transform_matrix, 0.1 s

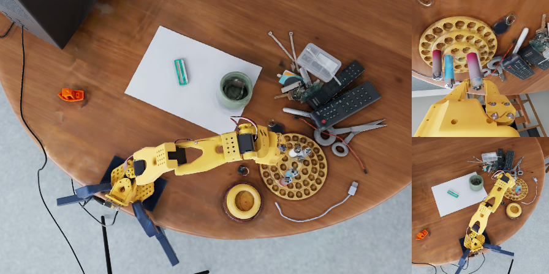R 197 -277 114, 33 -48 -81, 93 30 21, 17. Camera -10 -197 880, 19 10 -98, 45 -89 0
matrix: -0.142 0.932 0.335 0.197 0.827 0.298 -0.478 -0.277 -0.545 0.209 -0.812 0.114; gripper: 0.017

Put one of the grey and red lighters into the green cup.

matrix: -0.199 0.905 0.377 0.219 0.807 0.369 -0.461 -0.255 -0.556 0.212 -0.803 0.120; gripper: 0.001
